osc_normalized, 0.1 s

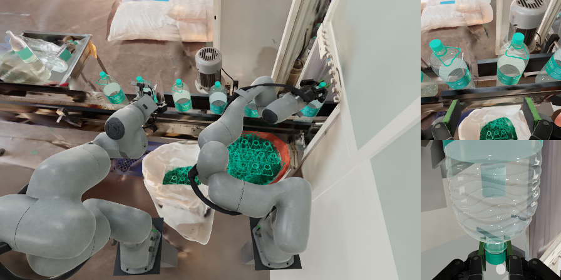R 560 -555 373, 55 -83 -9, 84 55 2, 28. L 504 210 358, 80 -17 -58, -21 -98 0, 88. Camera -183 -24 1182, 50 -1 -86, -3 -100 -1

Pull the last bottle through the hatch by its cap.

[0.015, 0.077, 0.013, -0.007, 0.002, 0.054, 1.00, 0.000, 0.000, 0.000, 0.000, 0.000, 0.000, -1.00]
